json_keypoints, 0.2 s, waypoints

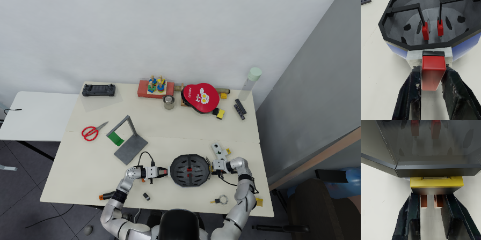R 318 -141 58, -10 73 -68, 99 12 -1, 19. L 289 93 83, 21 -90 -38, -97 -14 -20, 20. Camera 46 19 1061, 49 2 -87, 7 -100 2
{"right": {"points": [329.7, -228.2, 138.7, 298.9, -142.9, 57.8, 337.5, -138.3, 57.2]}, "left": {"points": [263.8, 201.2, 128.8, 269.6, 90.4, 79.0, 308.2, 96.0, 86.8]}}

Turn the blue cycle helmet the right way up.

{"right": {"points": [329.6, -228.0, 138.6, 305.1, -141.9, 57.6, 331.2, -138.8, 57.3]}, "left": {"points": [252.6, 199.9, 125.3, 275.0, 91.3, 77.6, 299.0, 94.9, 88.1]}}
